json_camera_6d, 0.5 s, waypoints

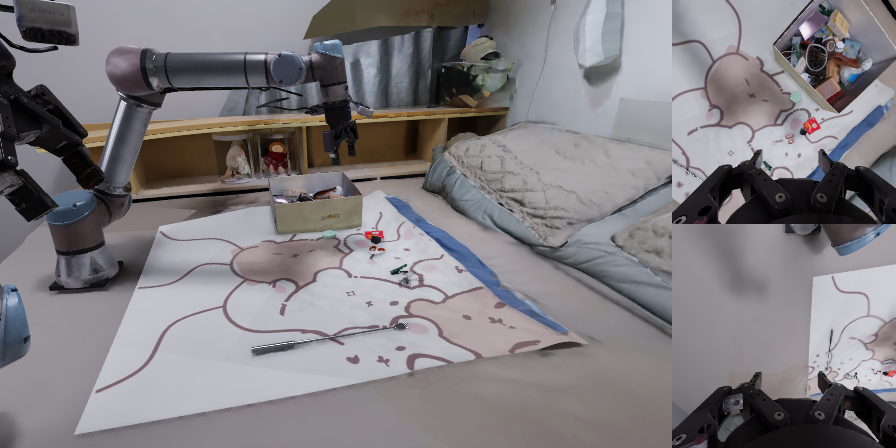R -238 -23 346, 48 79 38, -13 -36 92, 88. L 27 -186 1117, 16 90 40, 53 -42 74, 87. Camera 522, 0 -93 -36
{"right": {"position": [-0.238, -0.023, 0.346], "rotation": [-0.868, 0.492, 0.072, -0.128, -0.360, 0.924], "gripper": 0.088}, "left": {"position": [0.027, -0.186, 1.117], "rotation": [-0.834, -0.093, 0.544, 0.529, -0.417, 0.739], "gripper": 0.087}}

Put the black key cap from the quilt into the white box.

{"right": {"position": [-0.238, -0.023, 0.346], "rotation": [-0.868, 0.492, 0.072, -0.128, -0.360, 0.924], "gripper": 0.088}, "left": {"position": [0.132, 0.001, 1.262], "rotation": [-0.627, -0.278, 0.727, 0.779, -0.228, 0.585], "gripper": 0.087}}
